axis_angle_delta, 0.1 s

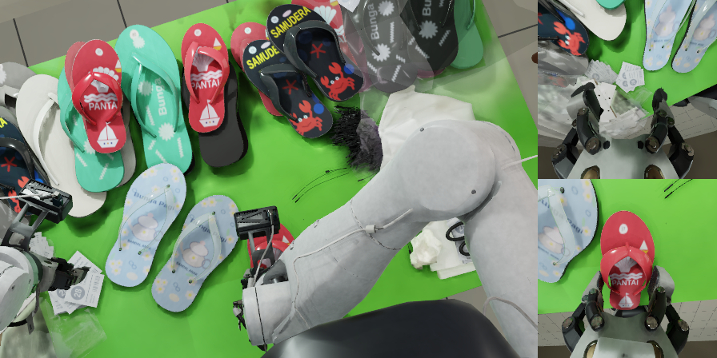R 237 11 42, 26 -3 -97, -8 -100 1, 81. L 337 339 139, 14 -10 -99, -60 -80 0, 88. Camera 217 28 1181, 15 -4 -99, -26 -96 0

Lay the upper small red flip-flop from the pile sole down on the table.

right position: -0.8 -0.2 -2.1; rotation: -0.58 0.74 -0.35 0.3; gripper: 4.6
left position: 0.0 0.0 0.0; rotation: 0.64 -0.59 0.49 0.1; gripper: 8.9
